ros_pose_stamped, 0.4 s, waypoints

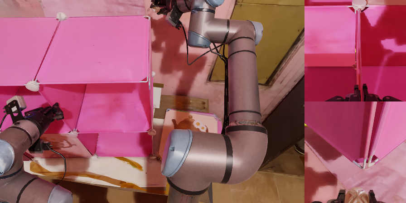R 843 36 726, 57 62 -54, -9 70 71, 38. L 405 371 581, 81 11 -57, -13 99 0, 6. Camera 85 -34 1187, 53 6 -84, 11 -99 0
right_pose: {position: {x: 0.8433, y: 0.0361, z: 0.7260}, orientation: {x: 0.077, y: 0.874, z: 0.380, w: 0.294}}
right_gripper: {position: 0.0375}
left_pose: {position: {x: 0.4052, y: 0.3709, z: 0.5805}, orientation: {x: -0.055, y: 0.884, z: 0.031, w: 0.463}}
left_gripper: {position: 0.0058}

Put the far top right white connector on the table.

right_pose: {position: {x: 0.8548, y: -0.0156, z: 0.6116}, orientation: {x: 0.145, y: 0.893, z: 0.356, w: 0.233}}
right_gripper: {position: 0.0004}
left_pose: {position: {x: 0.4052, y: 0.3711, z: 0.5805}, orientation: {x: -0.055, y: 0.884, z: 0.031, w: 0.463}}
left_gripper: {position: 0.0001}
